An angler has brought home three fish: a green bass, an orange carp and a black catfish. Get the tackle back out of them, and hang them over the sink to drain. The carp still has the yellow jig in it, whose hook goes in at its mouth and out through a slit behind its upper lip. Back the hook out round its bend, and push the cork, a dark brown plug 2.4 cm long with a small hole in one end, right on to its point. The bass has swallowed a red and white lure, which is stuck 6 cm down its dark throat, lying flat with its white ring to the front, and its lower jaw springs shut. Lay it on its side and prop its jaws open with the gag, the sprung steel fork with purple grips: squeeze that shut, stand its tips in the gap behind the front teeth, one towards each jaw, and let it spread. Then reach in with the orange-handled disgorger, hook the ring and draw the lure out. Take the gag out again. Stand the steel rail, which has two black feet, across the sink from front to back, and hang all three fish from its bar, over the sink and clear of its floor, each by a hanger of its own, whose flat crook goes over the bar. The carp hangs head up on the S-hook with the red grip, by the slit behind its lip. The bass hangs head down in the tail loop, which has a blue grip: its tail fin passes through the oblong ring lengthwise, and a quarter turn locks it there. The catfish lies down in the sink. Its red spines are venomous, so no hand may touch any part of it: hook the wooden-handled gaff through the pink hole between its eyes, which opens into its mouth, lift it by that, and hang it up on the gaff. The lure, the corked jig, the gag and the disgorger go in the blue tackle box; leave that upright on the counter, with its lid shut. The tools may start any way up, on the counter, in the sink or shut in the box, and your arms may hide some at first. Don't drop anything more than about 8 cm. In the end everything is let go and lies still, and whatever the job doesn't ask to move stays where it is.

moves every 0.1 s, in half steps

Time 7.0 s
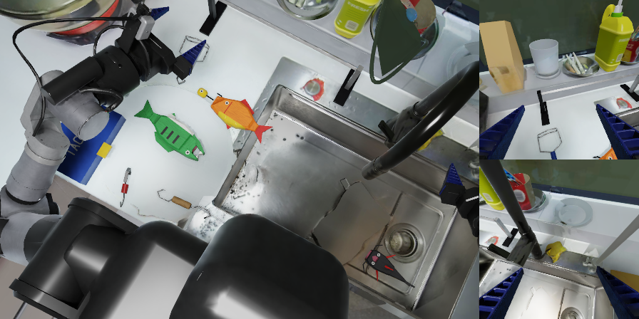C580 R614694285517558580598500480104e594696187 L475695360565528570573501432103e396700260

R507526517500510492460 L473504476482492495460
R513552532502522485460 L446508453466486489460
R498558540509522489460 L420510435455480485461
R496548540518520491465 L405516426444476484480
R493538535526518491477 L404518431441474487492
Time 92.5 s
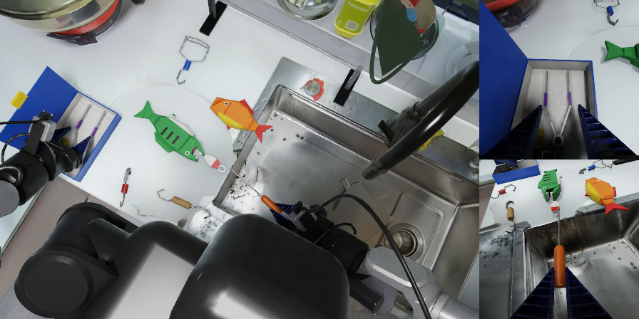C580 R520746271433551553566510574016e609666202 L406744316533564570590500457053e397680206

R486482533475518530490 L580442511476524488500
R487482535473518530490 L605456521472528487477
R487482537474518532490 L608470522470524489477
R487482535474518532490 L615472520471520491488
R487482535474518532490 L618476514471514493500
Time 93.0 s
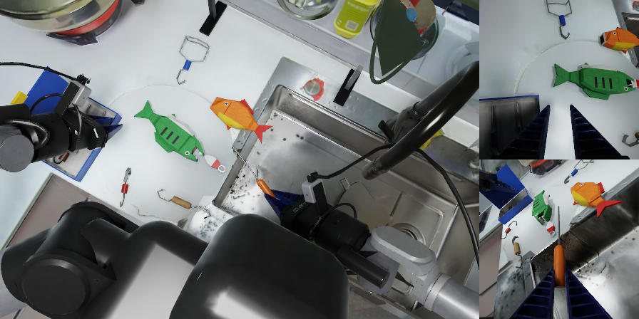C580 R516741280427543553568551552016e608668208 L434734320552576539579474445030e380669232

R487480535474518532490 L619478509472508497500
R487482535473518530490 L619478503471502500500
R487482535475518530490 L619476496471496502500
R485480535474518532490 L618478491473490501500e515472637
R487482535474518532490 L618478482472484504500e532458641
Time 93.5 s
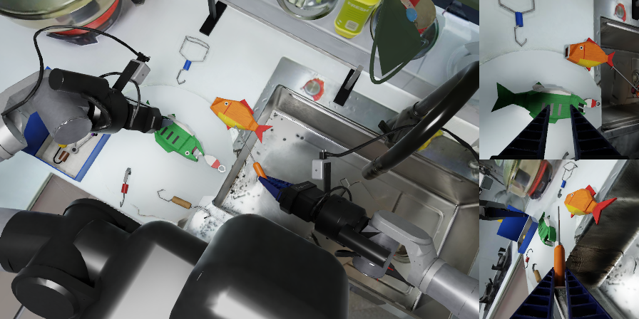C580 R513736288425535556555580524016e607671212 L464729319550584519583460461030e379661267

R487482535474518532490 L616476477471478506500
R486482533474520532490 L612472471469472508500
R486482531474518532490 L606470465468468511500
R488486526478514525490 L611462457462454514500e611588619
R491490521486510516490 L626452447457446516500e649606627
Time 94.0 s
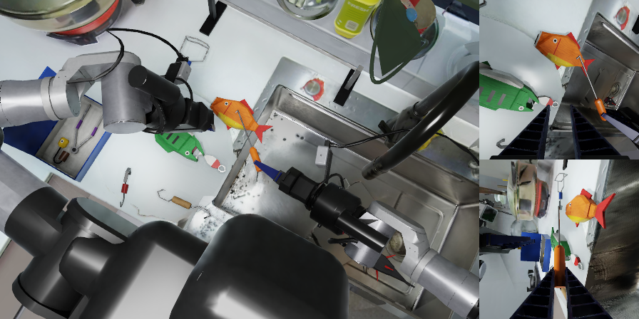C580 R510732295426529560535594498016e605674215 L484725312541591508591459494030e392657294

R493494512492506510490 L632454437455444516500e673586619
R497500503 L626462437459448517500e673552594
L583500461478472510500e610530547
L542536486494494502500
L513532494
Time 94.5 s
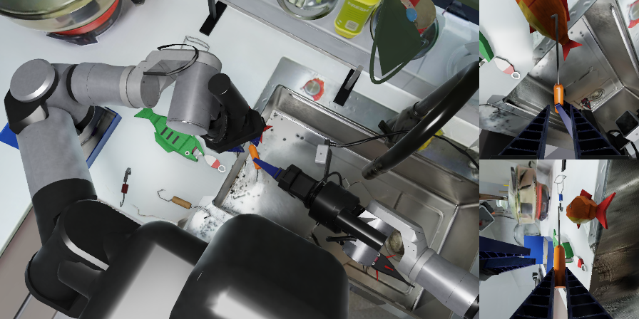C580 R509731297426528561531595494016e604675215 L507723302531595495590473535030e422671311

L505510495
L504498499
hold
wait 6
L504512501
L506524500
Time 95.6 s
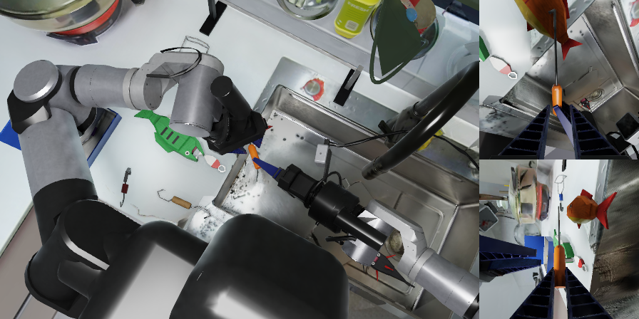C580 R509731297426528561531595494016e604676215 L508726301531595495589472535030e423673311

L503528497498502501500
L501522498
L499516498
L499516498
L501516498
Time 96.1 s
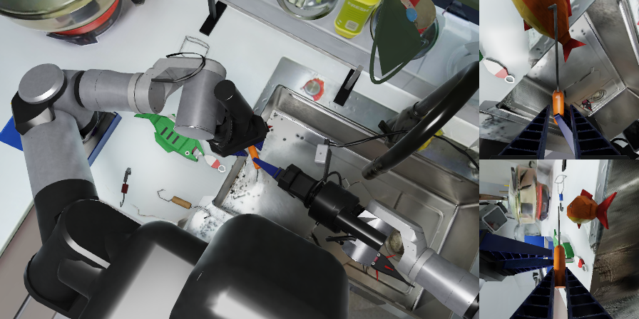C580 R509731297426528561531595494016e604676215 L509730301531595494590473535030e423675310

L502516499
L500512500
L498510499
L499508498
L499506498500502500470
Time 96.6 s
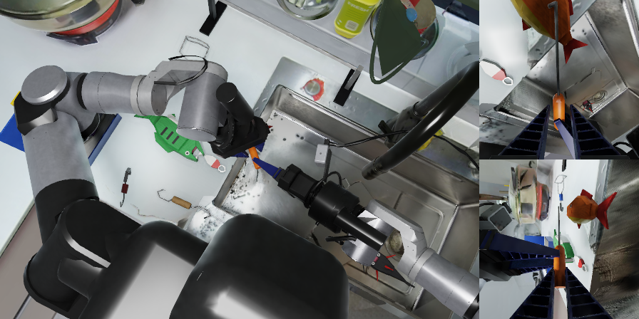C580 R509731297426528561531595494016e604676215 L510732300531595494590473535030e424676310

L498504501500502500470
L498502501500500500484
L500502500500500500486
L500502500500500500485
L498502501500500500485
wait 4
R500498500502500499514
R500498500502500499513
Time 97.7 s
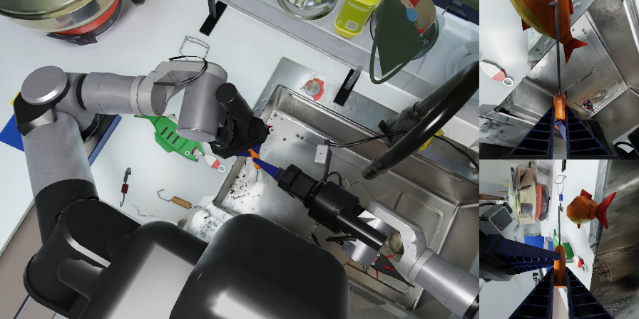C580 R509731297426528561531595494022e604676215 L510733300531595494590472534015e423677310

R501498502500500500510
R502502501
R502504501
R504504501
R526496482
R548488464
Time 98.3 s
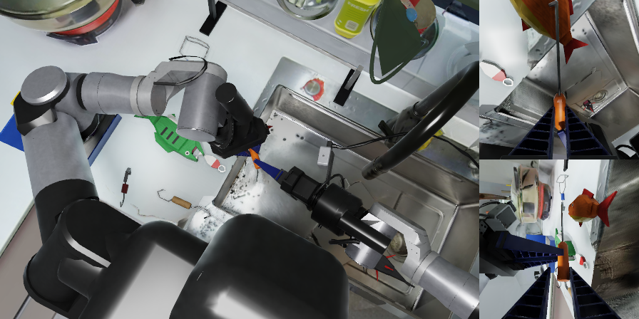C580 R510729295425527561530595494028e605674214 L510733300531595494590472534015e423677310

R559486459
R557484458
R535492476 L466490499496518495490
R512502492 L432480496495534489490
R504504499 L404478504496536486490
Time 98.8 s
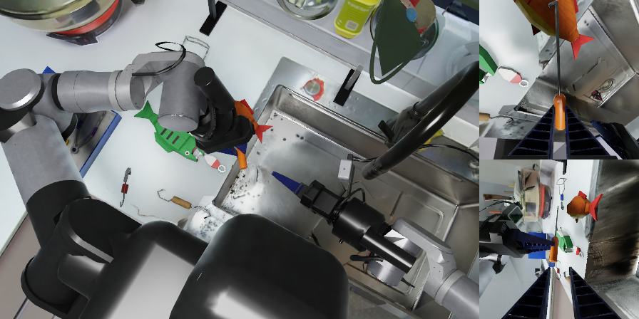C580 R520726288426527561530595494028e609666206 L502731300534593488593470522015e415673307

R504504501 L387480504498540486490
R504504501 L379492514504530491490
R504504501 L381500520507520496490
R504504501 L379510519507514504490e437412436
R504504501 L379516521510510508490e454412438
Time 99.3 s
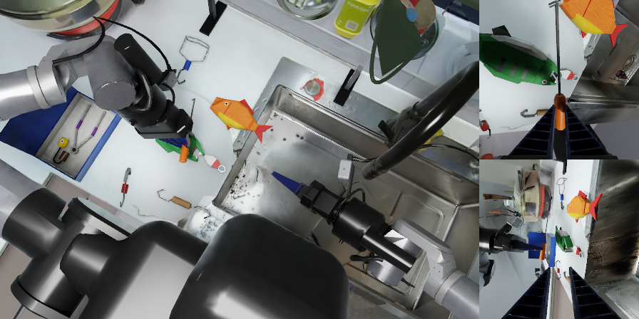C580 R520726288426527561530595494028e609666206 L469729304535592482593464493015e389652289

R504504501 L378518515511508509490
R504504501 L372520510511508511490
R504502501 L366522503510510514490
L373520499509508512490
L382518493509512512490
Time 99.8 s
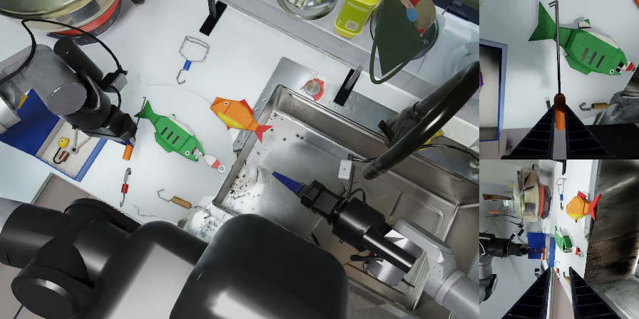C580 R520726288426528561531595494028e609666206 L436735305523597488594475479015e379654270

L380518487508514512490
L382516485508518512490
L381516481506518513490
L406512482505514511490
L432510485504508507490
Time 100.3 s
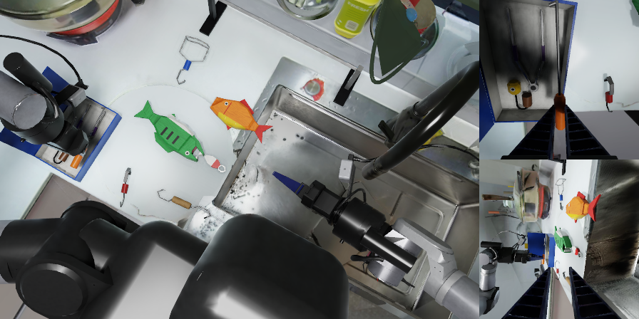C580 R520726288426528561531595494028e609665206 L408739301511599491592487462015e375657253

L467504492
L489500499
hold
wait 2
L500514500498502494490
L498528501497504490490
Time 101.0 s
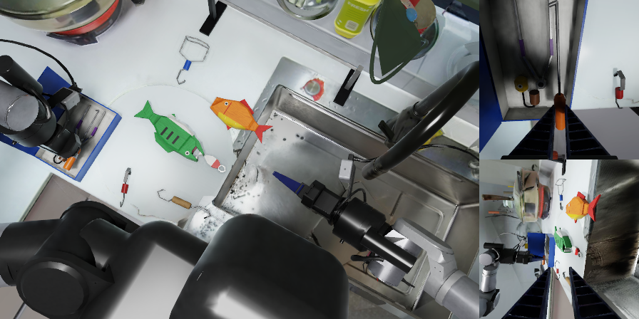C580 R520726288426528561531595494028e609665206 L405741300512599491590485460015e375658251

L500534500496500493490
L502530499
L502524499
L502520499
L502514501
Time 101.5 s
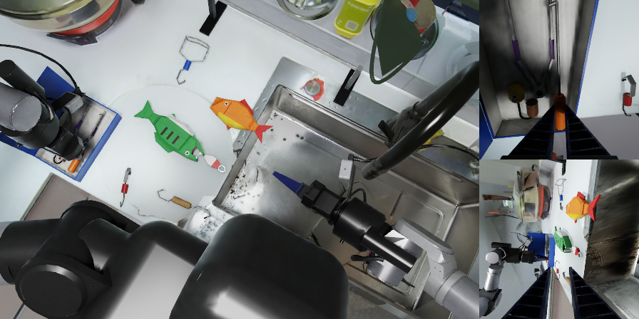C580 R520726288426528561531595494028e609665206 L405747300514598489590483461015e376660252

L501512502
L501514502
L502514499
L502510499
L501508502
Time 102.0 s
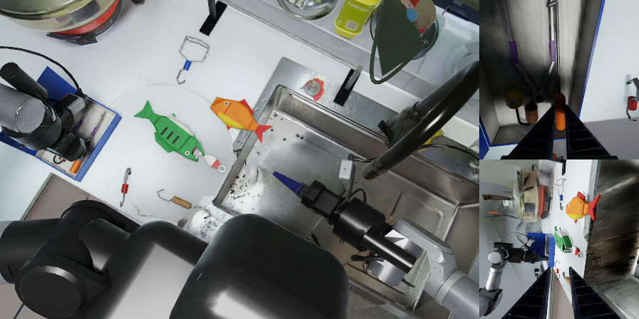C580 R520726288426528561531595494028e609665206 L405750300514598489590483461015e376661252

L501508502
L500506500500500500514
L502502499500500500511
L502502499500500500508
hold
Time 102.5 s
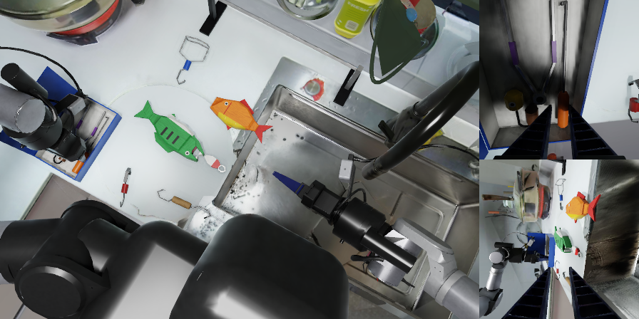C580 R520726288426528561531595494028e609665206 L405751300514598489590483461025e376661252

hold
hold
hold
hold
hold
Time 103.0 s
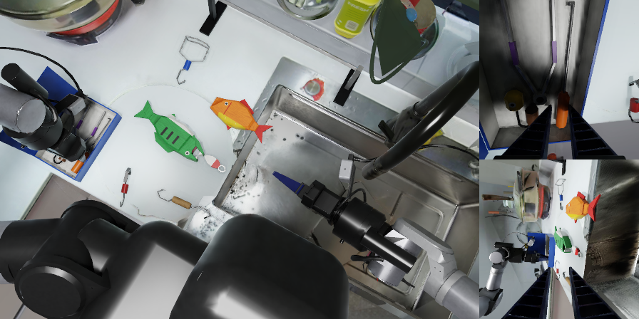C580 R520726288426528561531595494028e609665206 L405751300514598489590483461025e376661252

hold
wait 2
L501464502500502500500
L501428502
L538432496500526492500
L581450486498550484500
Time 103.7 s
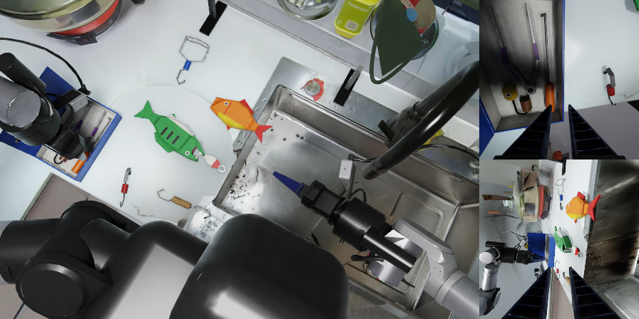C580 R520726288426528561531595494028e609665206 L412740299518597486583477449025e376658254

L602470487501560481512
L605486490502564479512
L600496495507566479507
L593500506511566480500
L588502511514566484500
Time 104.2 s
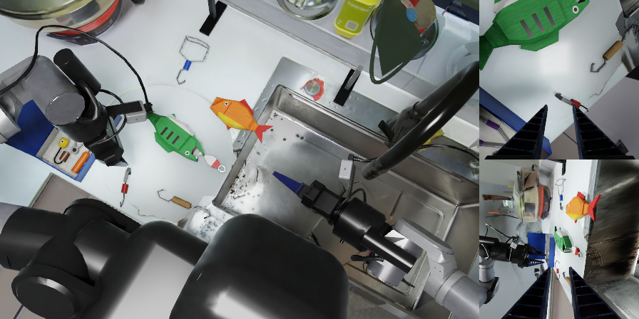C580 R520726288426528561531595494028e609665206 L438737298525595479535471411037e379657270

L583504517520564488500
L586506518523564494500
L587506516524566496500
L596504509523566500500e562552589
L607502504524566504500e581618586
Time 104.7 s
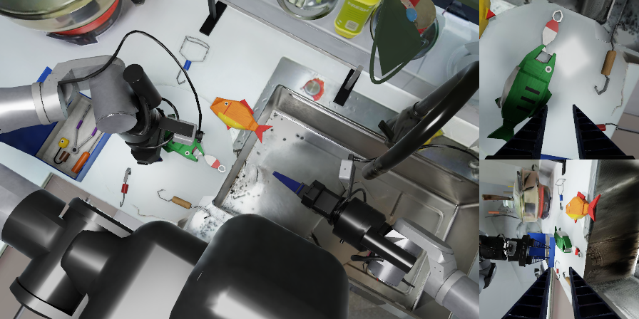C580 R520726288426528561531595494028e609665206 L458738301519597484484487402037e389654289

L630500498526572505500e624630599
L635498492525570508500
L593516491516546506500
L552534494509524504500
L518524497503510503500e529498515
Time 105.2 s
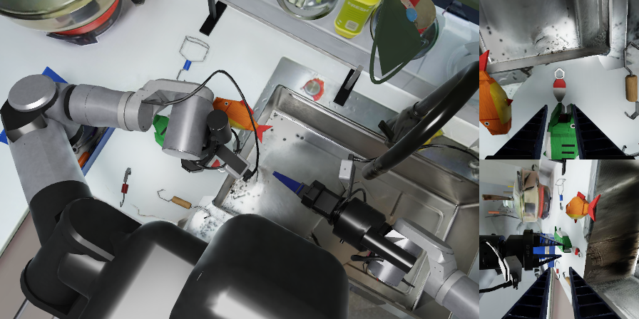C580 R520726288426528561531595494028e609665206 L484742300508600495441501419037e417678306

L504506501e509484510
L498500507
hold
hold
L501516502
L502530499
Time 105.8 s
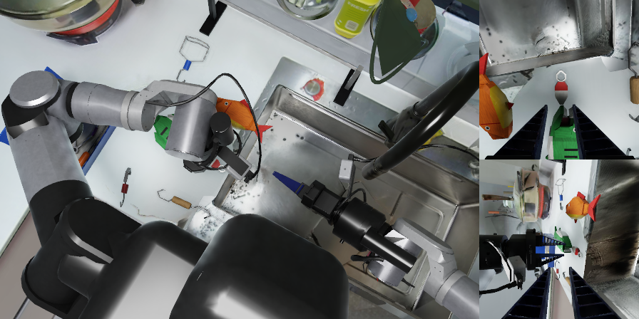C580 R520726288426528561531595494028e609665206 L485744300508600495440501420037e418677307

L501532496
L501526498e505496503
L499520498e504490507
L499512502
L501510502
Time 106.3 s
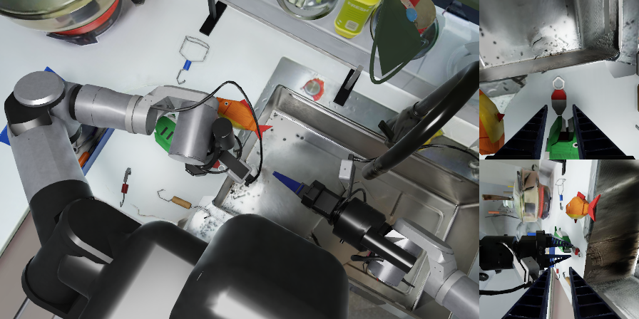C580 R520726288426528561531595494028e609665206 L485750299508600495439500420037e418677307

L502512501
L502514499
L499510498
L500508500
L500508500501502502500e504494505
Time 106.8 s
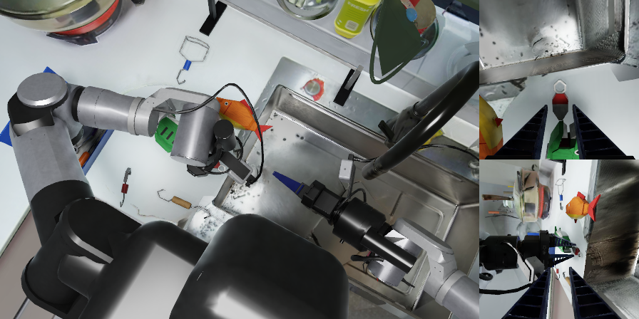C580 R520726288426528561531595494028e609665206 L486753299507600495439500421037e418678307

L498506501501502502462e504492505
L499500504500500500462
L499500502500498500477
L501500502500500500479
L501500502500500500479
L501500502500500500479
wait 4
L499466502499498502490
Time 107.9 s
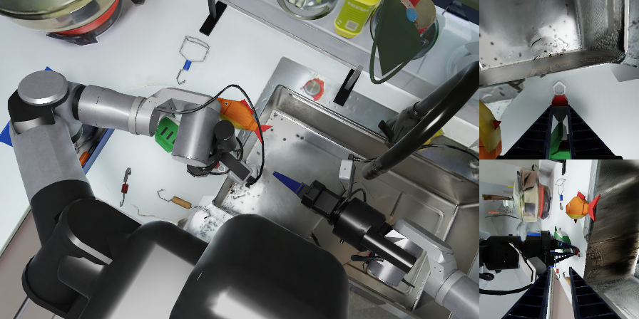C580 R520726288426528561531595494028e609665206 L485752298506600493439499421022e419676308

L497430503499496504490
L478412516499480519490
L454410523497462534490
L434422532509450533490e508426521
L416434533519446526490e475416507
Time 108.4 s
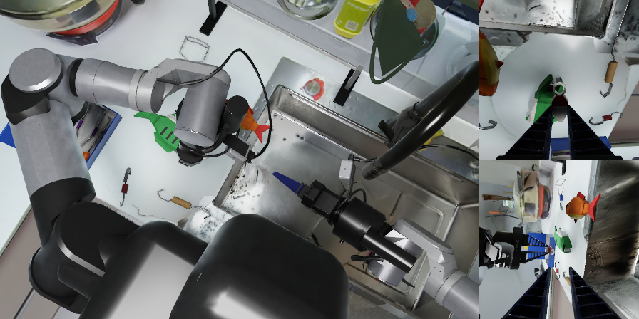C580 R520726288426528561531595494028e609665206 L473732303486599494469490406022e421663312

L397450532524444518490
L394460531526444514490
L390474530523442508490
L388484531521440501490e404406431
L386500531519436495490e407392409
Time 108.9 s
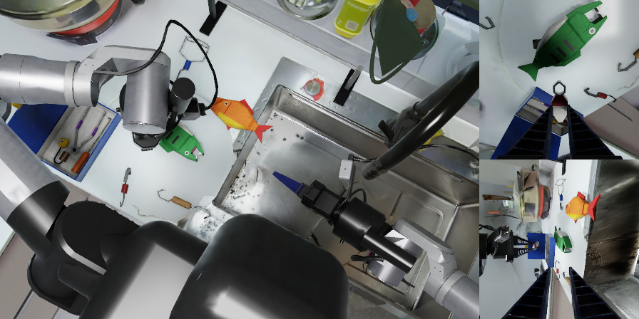C580 R520726288426528561531595494028e609665206 L445724312480598505524509403021e401643301

L386512529517436493490
L388526529513438488490
L390538530510438483490
L392550529504436478490
L396556530503438474490
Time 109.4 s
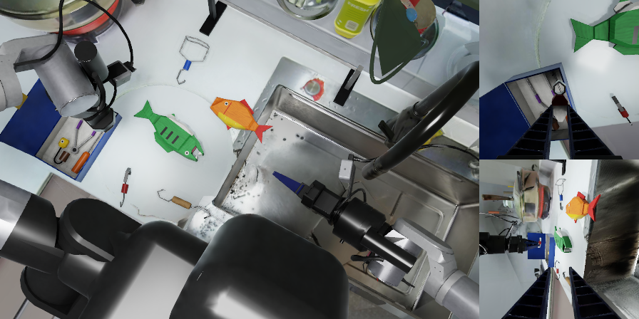C580 R520726288426528561531595494028e609665206 L419733321496600506574507434021e391622281

L413548524501452481490
L432538516499464488490
L467520509500482494490
L484506502500494500490
hold
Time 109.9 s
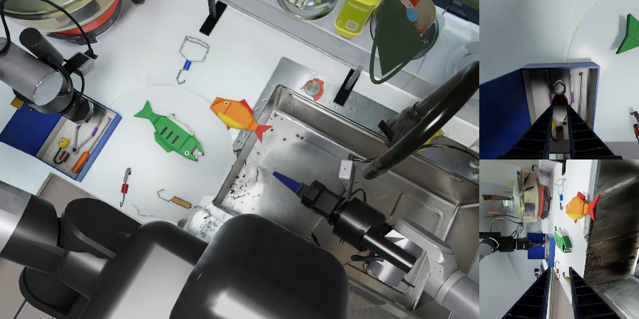C580 R520726288426528561531595494028e609665206 L408739324503600506587501451021e390622279

hold
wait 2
Le484516488
Le471534477
L507498504e468542475
L510498506e468548475
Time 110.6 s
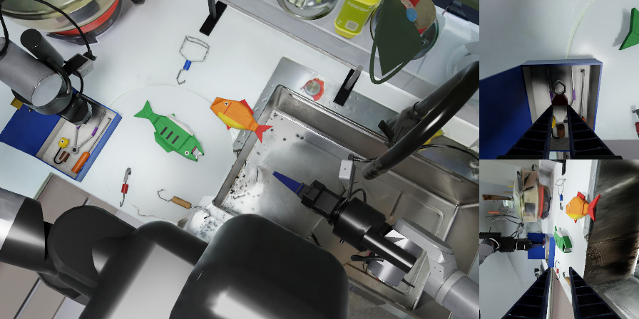C580 R520726288426528561531595494028e609665206 L407740323502600505587501451021e386628276

L508498506e476540480
L507498504
L505498503
hold
hold
L501518502
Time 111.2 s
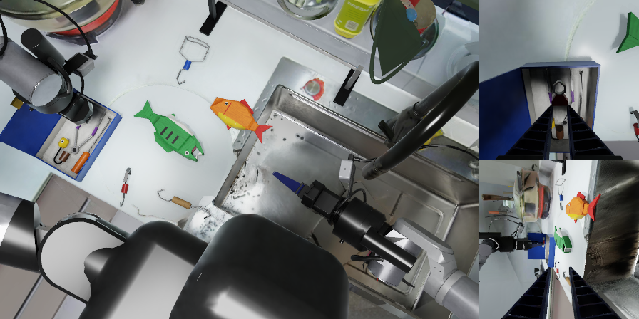C580 R520726288426528561531595494028e609665206 L408740324503600506587501451021e384632274

L501532502
L497534497
L497528497
L497522497
L496516499
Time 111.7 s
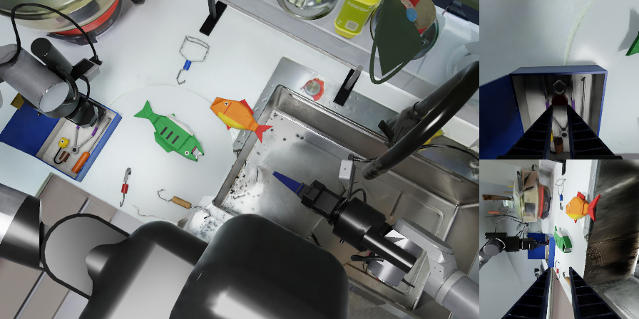C580 R520726288426528561531595494028e609665206 L409747324503600506587501451021e386632279

L496514499
L498514499
L498514501e511494516
L498510501e510492514
L498506499
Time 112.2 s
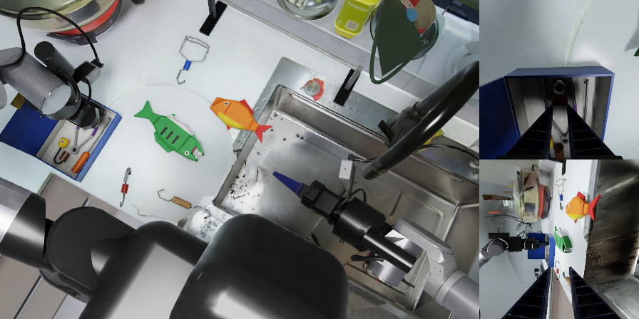C580 R520726288426528561531595494028e609665206 L408750323502600506587501451022e388631282

L500506500500498500490
L501504502500498500514
L501502502500500500508
L500500500500500500505
L500500500
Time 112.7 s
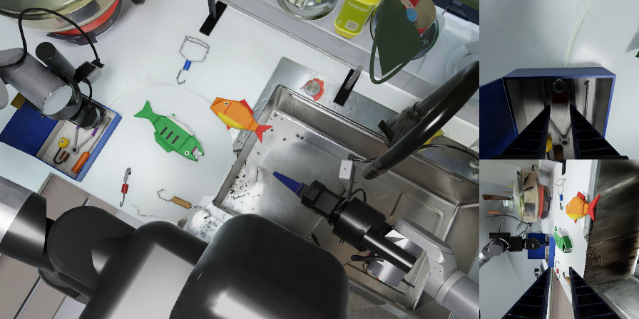C580 R520726288426528561531595494028e609665206 L408751324502600506587501451029e388631283

hold
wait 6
L498466501
L498430501500498500500
L499408504504476499500
L498402501506454498500
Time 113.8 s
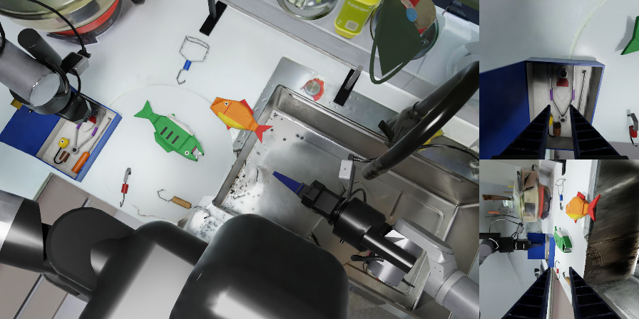C580 R520726288426528561531595494028e609665206 L407736323501600506593501464029e385627274

L494408500506444498519
L492416502503440497519e496474455
L485418506501436498510e501478466
L475418507499436498500
L466426511495436495500
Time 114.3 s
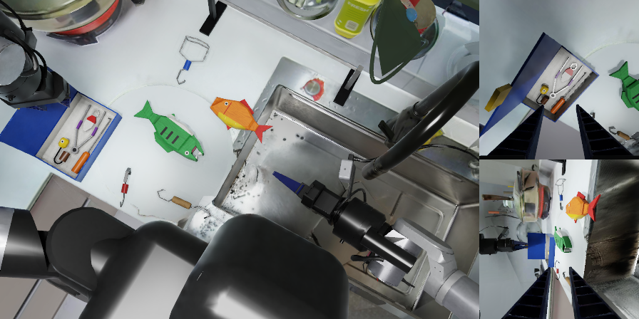C580 R520726288426528561531595494028e609665206 L402714322500600506598499522047e384622263

L459432515493436496500
L446454517494436500500
L441472512496436501500
L439484504499434502500
L441490504501434504500
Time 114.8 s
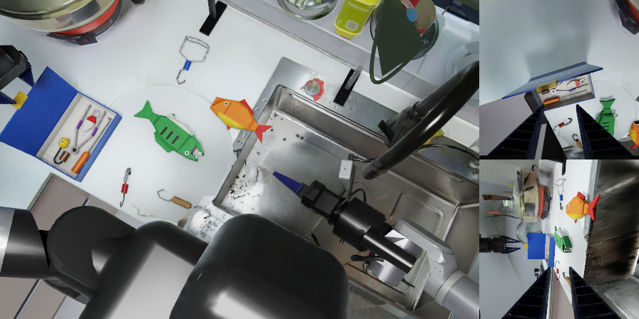C580 R520726288426528561531595494028e609665206 L389705325499600502567500574047e385621263

L452502501501448502500
L465508499502462501500
L481506497501480502500
L493502498
hold
